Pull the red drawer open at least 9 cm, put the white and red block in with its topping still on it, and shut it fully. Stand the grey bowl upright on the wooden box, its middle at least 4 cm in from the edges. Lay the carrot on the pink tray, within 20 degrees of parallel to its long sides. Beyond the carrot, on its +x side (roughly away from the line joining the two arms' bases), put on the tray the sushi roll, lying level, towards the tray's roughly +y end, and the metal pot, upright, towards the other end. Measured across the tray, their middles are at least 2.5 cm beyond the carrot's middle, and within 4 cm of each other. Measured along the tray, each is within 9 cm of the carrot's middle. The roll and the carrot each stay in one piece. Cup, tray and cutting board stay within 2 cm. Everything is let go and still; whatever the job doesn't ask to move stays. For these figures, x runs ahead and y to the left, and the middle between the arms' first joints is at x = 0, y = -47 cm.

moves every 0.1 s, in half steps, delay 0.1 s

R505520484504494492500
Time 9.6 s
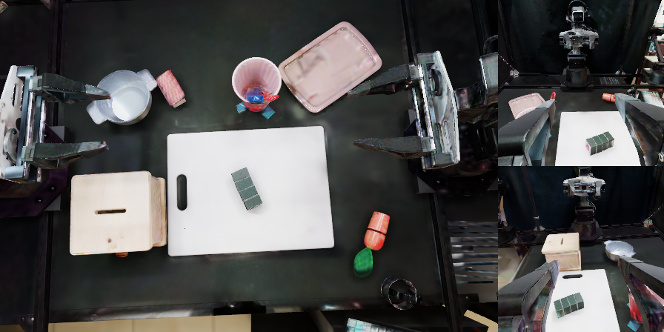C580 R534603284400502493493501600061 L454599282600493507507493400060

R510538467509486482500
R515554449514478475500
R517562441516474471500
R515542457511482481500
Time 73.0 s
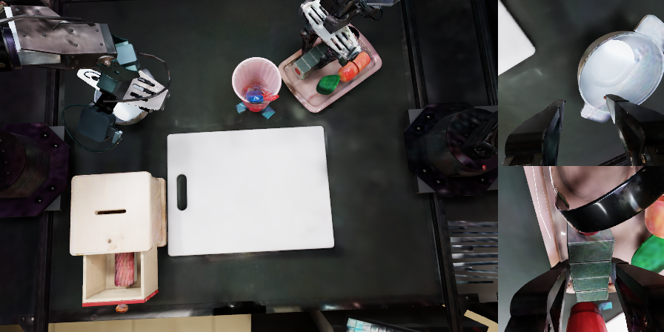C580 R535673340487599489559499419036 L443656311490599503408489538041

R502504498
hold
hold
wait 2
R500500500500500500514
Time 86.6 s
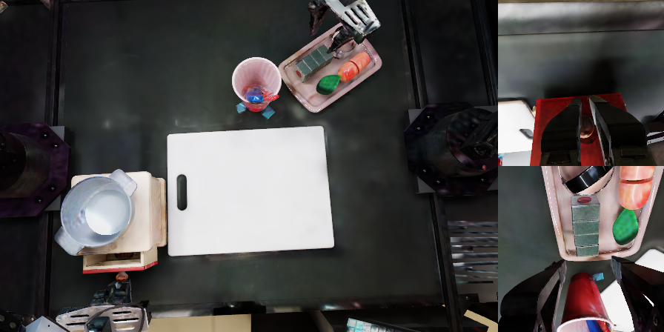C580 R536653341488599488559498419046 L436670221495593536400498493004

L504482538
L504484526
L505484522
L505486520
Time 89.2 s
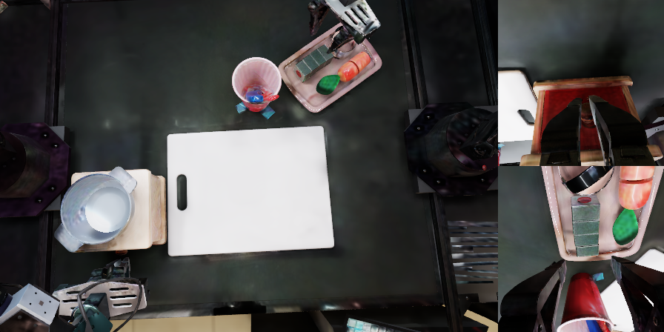C580 R536653341488599488559498419046 L437662228497594535400500492004

L498444464
L499470476
L501490482
L501494484
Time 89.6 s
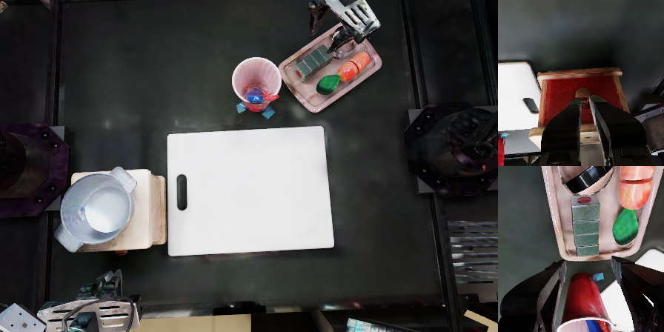C580 R536653341488599488559498419046 L437656225496593536400499492004

L501496484
L501496484
L499496488
L498498492
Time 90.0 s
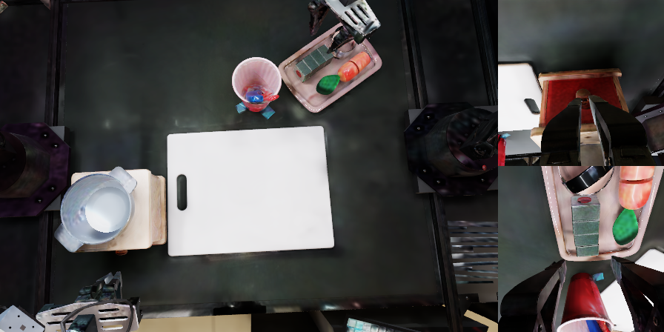C580 R536653341488599488559498419046 L437655224497594535400499493004

L498500496
hold
hold
hold
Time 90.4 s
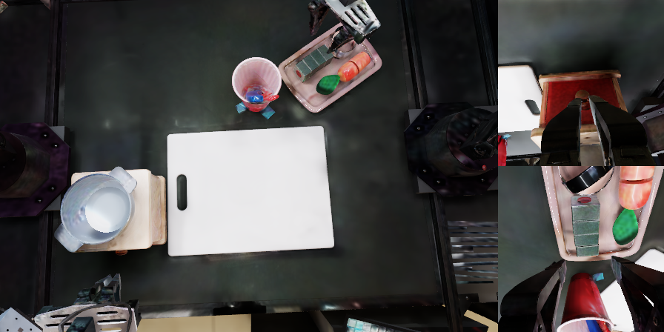C580 R536653341488599488559498419046 L437655223497594535400499493004

hold
hold
hold
hold
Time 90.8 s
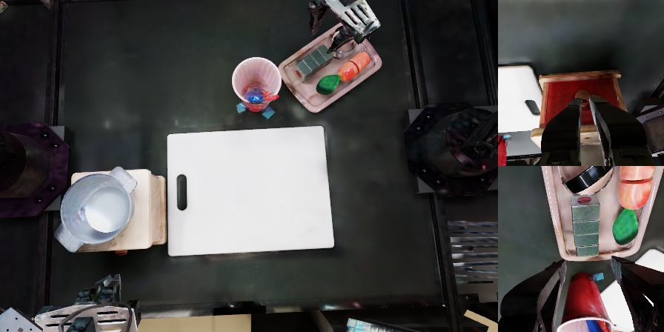C580 R536653341488599488559498419046 L437655223497594535400500493004

hold
hold
hold
hold
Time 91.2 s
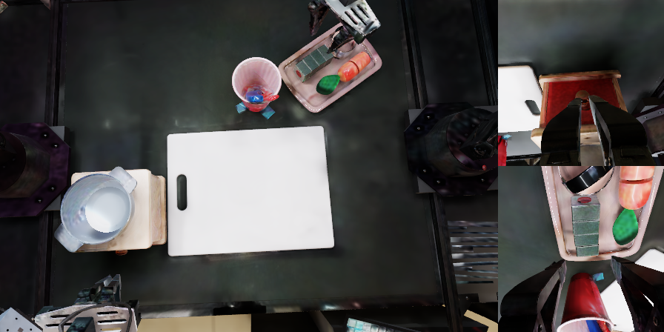C580 R536653341488599488559498419046 L437655223497594535400500493004

hold
hold
hold
hold
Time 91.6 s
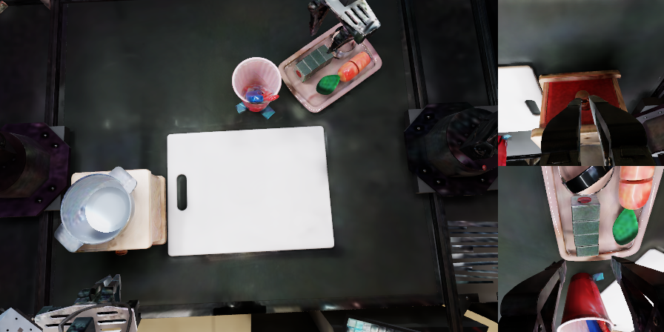C580 R536653341488599488559498419046 L437655223497594535400500493004

done
